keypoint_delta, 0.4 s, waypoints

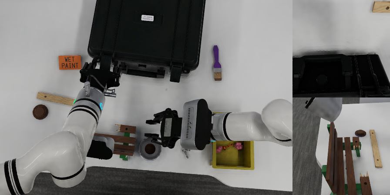R 14 886 135, -74 67 8, 10 -1 99, 27. L -98 834 276, 11 67 74, -99 0 14, 47. Camera 975, 0 97 23, 100 0 0

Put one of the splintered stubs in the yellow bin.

R500500500501500505500500496 L496493490494500500503501500
